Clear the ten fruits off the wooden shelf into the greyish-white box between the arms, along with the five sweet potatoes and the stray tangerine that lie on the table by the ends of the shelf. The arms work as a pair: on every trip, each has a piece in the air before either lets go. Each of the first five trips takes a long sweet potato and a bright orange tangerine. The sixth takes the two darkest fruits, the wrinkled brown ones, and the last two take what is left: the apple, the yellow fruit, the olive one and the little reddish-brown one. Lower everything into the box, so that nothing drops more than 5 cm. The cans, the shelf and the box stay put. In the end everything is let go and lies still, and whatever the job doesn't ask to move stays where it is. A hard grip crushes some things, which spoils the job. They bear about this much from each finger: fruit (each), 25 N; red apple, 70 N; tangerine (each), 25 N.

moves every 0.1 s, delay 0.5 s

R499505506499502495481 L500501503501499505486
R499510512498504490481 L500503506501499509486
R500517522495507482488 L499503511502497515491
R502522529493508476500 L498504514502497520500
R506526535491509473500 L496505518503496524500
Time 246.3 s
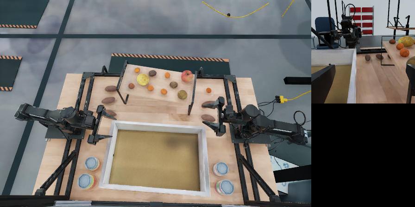C564 R558701337401496515515502599080 L455708321598504483517491598080

R508527537490510472500 L494507521504496526500
R512529540489510471500 L490508524504497527500
R516528542490509471500 L488509526503497527500
R521529546489508471500 L483511530502498527500
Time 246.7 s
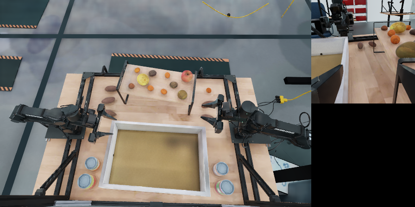C564 R558706344404515522523504597062 L454711324597521486516492598067

R523528548488507471500 L478513534501498527500
R528528551487507471500 L472520537500498527500
R531528552487506471500 L468527538499498527500
R532526548487506473500 L471532533500499523500
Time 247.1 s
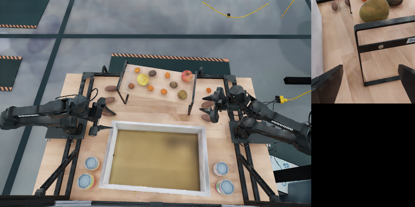C564 R564718362424558529540506591062 L450716334580560493514493599066

R531524543488506474500 L476534528500500519500
R524519531491505480500 L483528518500501514500
R517514521494503486500 L489521512500501509500
R508508510497501494500 L496510505501501504500
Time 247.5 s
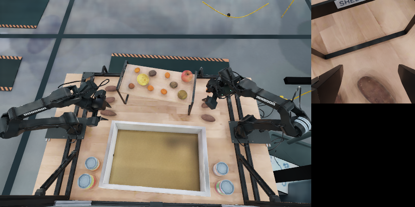C564 R575730381457588520550505586062 L440725349552586496512498599066

R502503503 L499502503
R500500500 L501498501
L501498502
L502498502
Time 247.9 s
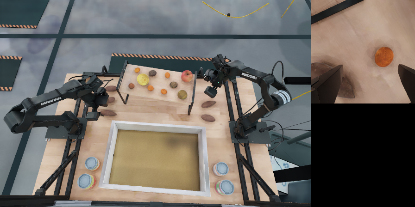C564 R585738394485598509557501582062 L432737356531595494514502599066

L501498501
L501499501
hold
hold
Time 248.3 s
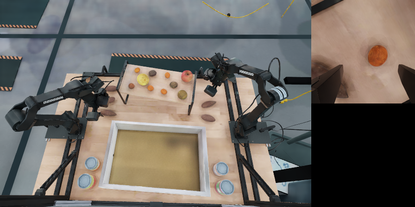C564 R585739395486599508557501582062 L431738356530595494514502599066

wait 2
R504508505498501496500 L498509502500500502500
R508515511497502492500 L496520504500501505500
R505521510498501494500 L499525503500501504500
R501523507499501497500 L504525501
R499520503 L505520499
R499516502 L504516499
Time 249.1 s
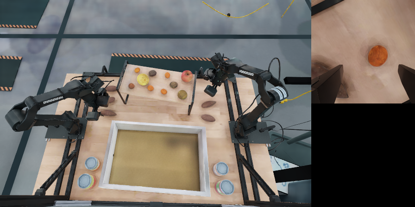C564 R585740395487599507557502582062 L431739357530595495513501599066

R499513500 L503511499
R499510500 L502509499
R500505500 L500505499
hold
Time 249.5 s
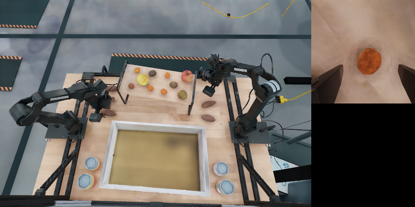C564 R587748398494600505558500582062 L432748358526596495515501599066

hold
hold
hold
R500500500500500500494 L500501499500500500494
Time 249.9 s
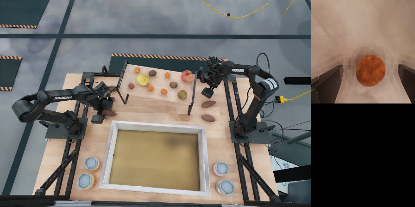C564 R587752398494600504558500582062 L433752358526596495515501599066

R500500500500500500494 L501500500500500500494
R500500500500500500488 L500500500500500500488
R500500500500500500488 L500500500500500500488
R500500500500500500488 L500500500500500500488
R500500500500500500488 L500500500500500500488
R500500500500500500488 L500500500500500500488
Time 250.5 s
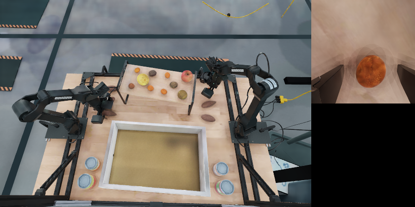C564 R587752398494600504558500582057 L432752357526596495515501599061

R500500500500500500488 L499500500500500500488
R500500500500500500488 L500500500500500500488
R500500500500500500488 L500500500500500500488
R500500500500500500488 L500500500500500500494
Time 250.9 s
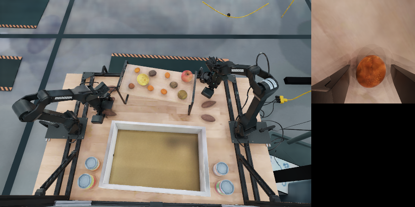C564 R587752398494600504558500582040 L432752357526596495514501599044

R500500500501500500488 L500500500500500500494
R500500500500500500488 L500500500500500500494
R500500500500500500494 L500500500500500500504
R500499501500500500494
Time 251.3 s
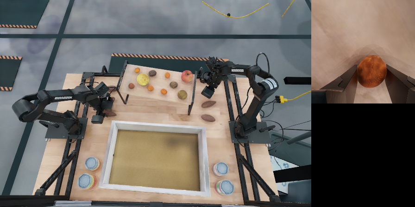C564 R587752398494600504558500582024 L432752357526596495514501599039

R499490495499500500494 L500492500
R499479493499500500504 L501484500
R496467476497500501500 L504471498499498501500
R493463460495500503500 L505463495498496503500
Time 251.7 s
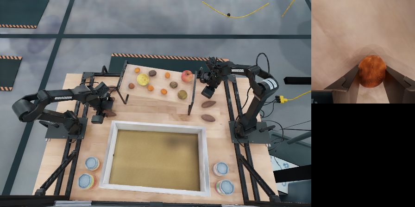C564 R587752398494600505558499582023 L432752357526596495514501599039

R488465445494500503500 L509456489499494505500
R486469440494500502500 L511453482499493507500
R481472438495497501500 L518455477500493507500
R478473439496496501500 L523459474501494508500
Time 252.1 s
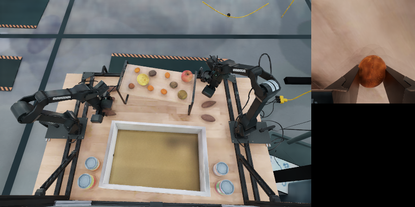C564 R586745395494600503557501582023 L433746357525597494514502599039

R473474440498494501500 L530470470503496508500
R470474441500492500500 L535478468505496507500
R468478441501491499500 L537487465507497505500
R468482440502491498500 L538491464508497503500
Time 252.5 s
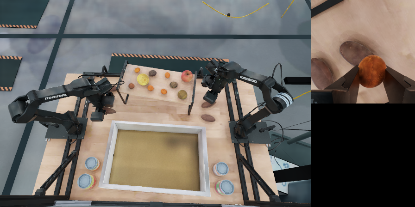C564 R580731372491600496557508582023 L438728351517598495505504600039

R468491439504491497500 L536501463508497502500
R468498438505492497500 L534508462508496501500
R470508439505493498500 L527519466509495500500
R470515440505494499500 L521527470510494499500
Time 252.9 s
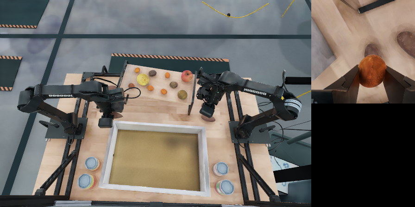C564 R569722351491599494549509587023 L449719340508600500500500600039

R471527443504496500500 L513537478510494499500
R471533447503498501500 L508541484509495498500
R474540458 L503537493507496498500
R476544467500500502500 L501531497506498498500
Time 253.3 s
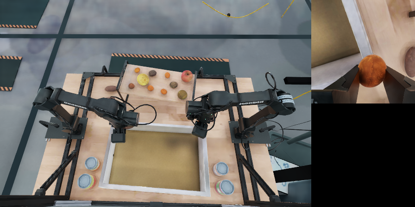C564 R554720324496600501537501593023 L464722323504599514495486599039

R482539480499501502500 L499524500504498499500
R488532489499501502500 L498520502
R493522495 L499514502
R497518498 L499510503
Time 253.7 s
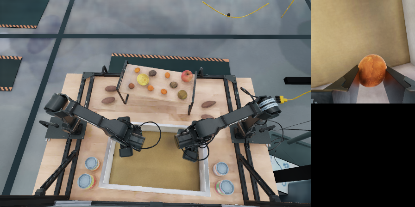C564 R543733304495600506533496594023 L467738317505596527488474596039

R498512499 L500507502
R500509500 L500506502501500499500
R500505500 L500503501
R501502500
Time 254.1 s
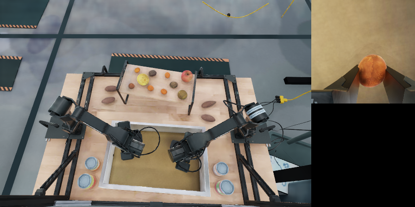C564 R537747298493600505534498594023 L466746317505595530486471595039

hold
hold
hold
R500499500499500500533 L500500500500500500525
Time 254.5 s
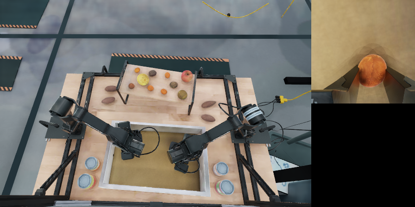C564 R537751298493600505534498594023 L466748318505595531486470594039

R500499500499500500533 L500499499500500500525
R499488502500501500524 L500490497499500500517
R497478503501501499506 L499483495
R490462513502501498500 L495468494497501501500
R484452522503501496500 L490458493495502501500
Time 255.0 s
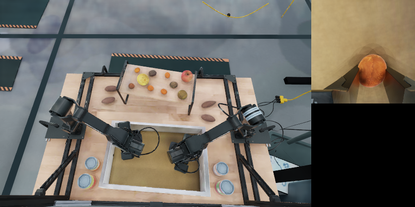C564 R537751298493600505534498594032 L466748318505595531486470594046

R480449535502503495500 L483455501491502502500
R480452543502503494500 L479458511489502502500
R481460553501504496500 L477469526489501502500
R482465557500505498500 L478477536489500501500
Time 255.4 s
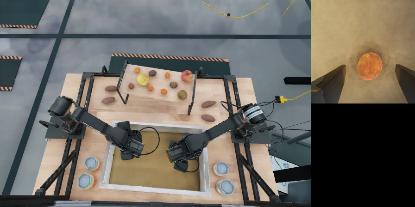C564 R535743300494600506536497593055 L466742316506595530486471595062

R485472561499505501500 L478489547490498499500
R487476563499505503500 L477495551490497498500
R489480565499504505500 L474501552492497496500
R490482566499503507500 L472502551494497494500
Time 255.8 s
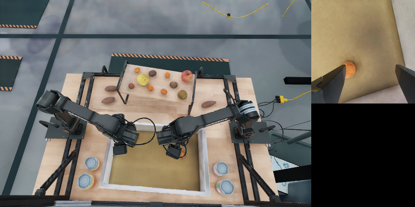C564 R528726314501600508539492592055 L459726319503598518489482598062

R493483567500502509500 L469506549497497491500
R494483567501501511500 L467508548498496490500
R497484568503500511500 L469517546500496489500
R499486568504500512500 L473523546502495489500
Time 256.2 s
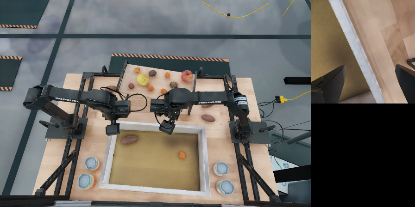C564 R522714342499600507546494589055 L449721341506600503485498599062

R502490565505500511500 L479528541504495491500
R503495561506500509500 L484528536504495492500
R503500546504501505500 L490524524503497494500
R501502532503501504500 L493518516502498496500
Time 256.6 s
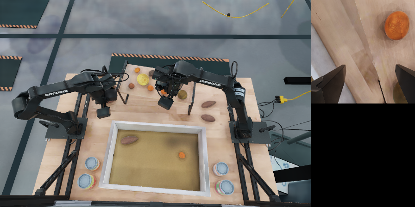C564 R520707369486599508548500588055 L437725360519598501479504598062

R500502515 L497509506
R500502505 L499503502
hold
hold
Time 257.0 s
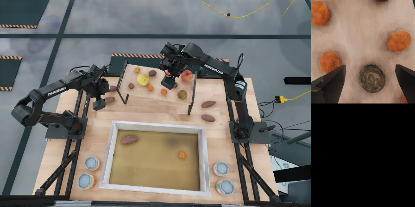C564 R521705393474595515549500587055 L430736375531595507473501596062

hold
hold
R500503509501500501500 L499509505500499499500
R500507518502500502500 L498519510501498498500
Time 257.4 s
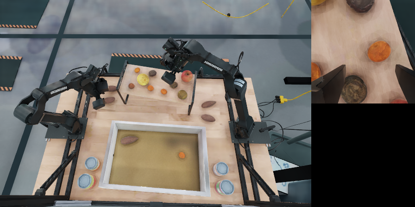C564 R521706396473595516550500587055 L430738376532594508473501596062

R497514516 L500524508
R494519509 L505524505
R494519504 L506520502
R494515502 L505516501
R496511502 L504511501
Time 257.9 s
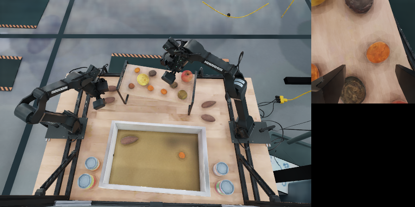C564 R521707400471594517550500587055 L429741378533594509472501596062

R497509501 L503509501
R498506500 L501505500
R499502501
hold
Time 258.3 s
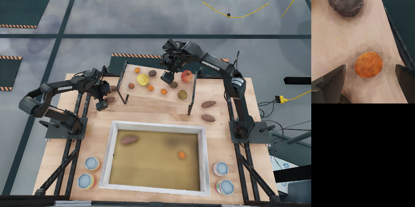C564 R520714402471594517549499587055 L431749379534594509472501596062

hold
hold
R499499499500500500494 L500500501500500500494
R500500500500500500494 L500500501500500500494
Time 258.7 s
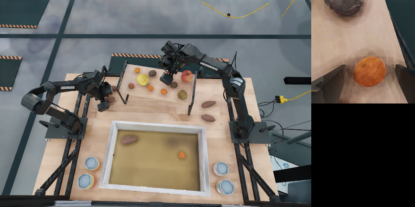C564 R519716403471594517549499587055 L432752379534594509472501596062

R500501500500500500488 L500500500500500500488
R500500500500500500488 L500500500500500500488
R500500500500500500488 L500500500500500500488
R500499500500500500488 L500500500500500500488
R500501500500500500488 L500500500500500500488
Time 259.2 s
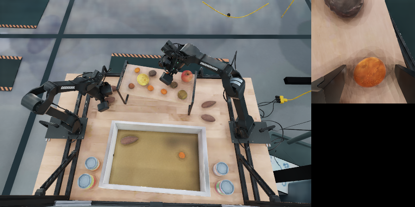C564 R519716403471594517549499587052 L432752379534594509472501596059

R500500500501500500488 L500500500500500500488
R500501500500500500488 L500500500500500500488
R500499500500500500488 L500500500500500500494
R499499500500500501488 L500500500500500500494
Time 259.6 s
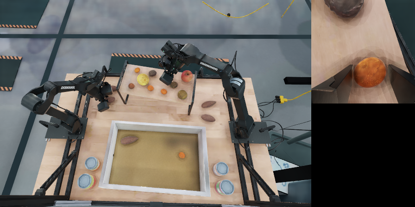C564 R519716403471594517549499587034 L432752379534594509472501596041

R500501500500500500494 L500500500500500500494
R501501500500500500494 L500500500500500500504
R501489497500500500494
R502480494500500500504
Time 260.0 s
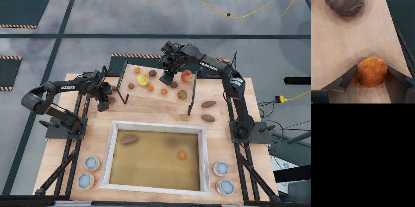C564 R519716403470594517549499587026 L432752379534594509472501596038

R502472478500500499500 L499489499
R503470463500499498500 L498479498499499500500
R505480447499499495500 L499465488497497500500
R507491438498498494500 L499456476495495501500
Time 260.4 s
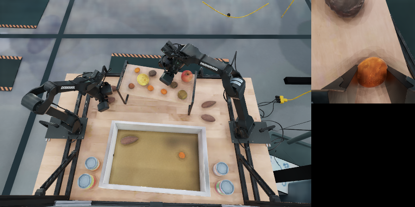C564 R519715403471594517549499587026 L432752379534594509472501596038

R507505434497497493500 L509453465494496505500
R509512434496497492500 L518457459492497508500
R509518436496497492500 L533465459495500510500
R509521437497496493500 L543472461499502511500
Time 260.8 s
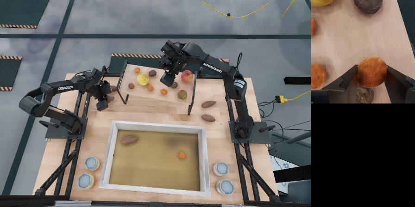C564 R520704389473595516548498588026 L431744378533594509470502595038

R507522437498495495500 L549480460503504510500
R506523437498494497500 L548485459505504508500
R504522437497493499500 L547489456507504505500
R503522436497493501500 L545490454508503503500
